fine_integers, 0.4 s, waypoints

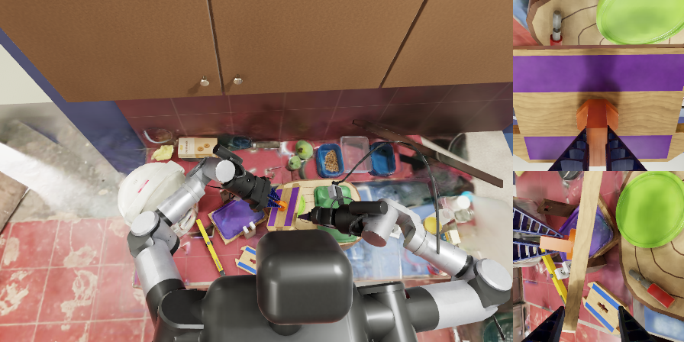R 303 -122 245, 35 59 -73, -5 -77 -64, 46. L 366 -41 215, -21 -68 -71, 95 -30 0, 14. Camera 8 49 1307, 41 -2 -91, -5 -100 -1
30275,-12171,24522,-24218,2180,-4096,4566,36565,-4118,21521,20500,15075,-8492,1398

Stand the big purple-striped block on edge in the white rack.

31767,-12157,25385,-23737,3484,-3904,4496,36700,-4144,21722,20484,15037,-8444,0
